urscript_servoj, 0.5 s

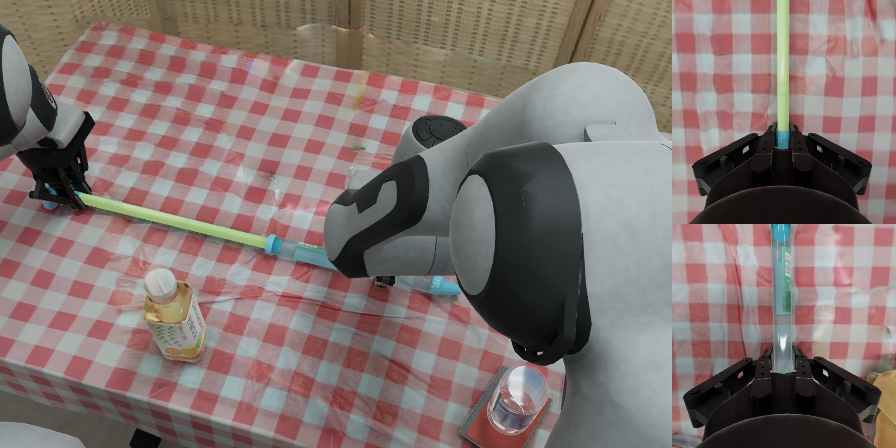R joints -1 23 20 -136 0 161 -115, 476 -52 27, 1 14 -99, 100 -4 0, 28. L joints 10 28 15 -123 -28 143 94, 495 466 24, 0 -17 -98, -100 3 0, 17. Camera -54 -105 927, 55 13 -83, 24 -97 0
servoj([-0.0199, 0.4025, 0.3577, -2.3820, -0.0078, 2.8132, -2.0021]) # right
rq_move(171) # right
servoj([0.1730, 0.4934, 0.2673, -2.1533, -0.4840, 2.4991, 1.6439]) # left
rq_move(203) # left

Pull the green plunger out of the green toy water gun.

servoj([-0.0194, 0.3943, 0.3566, -2.3810, -0.0113, 2.8024, -2.0034]) # right
rq_move(81) # right
servoj([0.1717, 0.4863, 0.2699, -2.1548, -0.4783, 2.4941, 1.6389]) # left
rq_move(82) # left
